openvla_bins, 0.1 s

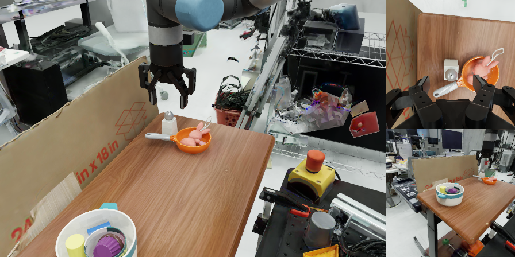R -61 -67 816, 0 84 54, 96 15 -23, 68. Camera 490, 0 -84 -54

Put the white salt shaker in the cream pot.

128 128 128 128 128 128 203
